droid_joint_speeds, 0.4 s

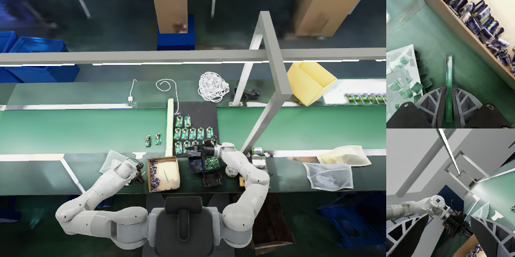R joints -40 -54 3 -58 98 7 76, 407 -3 198, -3 97 22, 66 19 -73, 59. L joints 64 -14 -28 -107 -55 53 -7, 299 320 15, 10 -8 -99, -63 -78 0, 6. Camera -9 -37 1336, 45 0 -89, -1 -100 -1

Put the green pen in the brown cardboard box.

[0.00, 0.00, 0.00, 0.00, 0.00, 0.00, 0.00, 0.24, -0.90, 0.19, 0.59, -0.41, -0.90, 0.25, 0.60, 1.00]
